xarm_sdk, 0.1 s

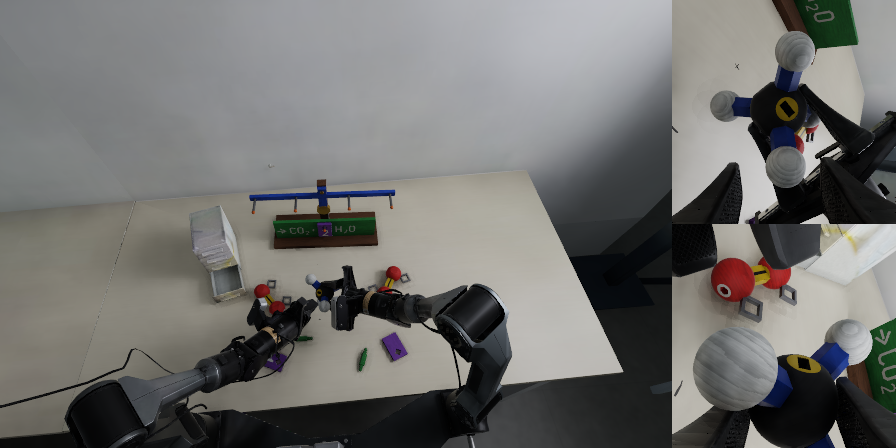R 295 -10 96, 47 74 -48, 76 -7 65, 49. L 236 39 137, 61 -57 -54, 32 -45 83, 45. Camera -87 -25 983, 56 -3 -83, -9 -100 -3
right.set_servo_cartesian([294.6, -9.7, 96.4, 126.3, -36.5, 124.1])
right.set_gripper_position(414)
left.set_servo_cartesian([236.3, 38.5, 137.5, 123.1, -5.3, 43.5])
left.set_gripper_position(381)

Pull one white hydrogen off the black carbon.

right.set_servo_cartesian([296.4, -11.8, 104.9, 123.5, -35.5, 126.2])
right.set_gripper_position(41)
left.set_servo_cartesian([232.7, 29.9, 144.6, 122.2, -3.5, 42.5])
left.set_gripper_position(374)
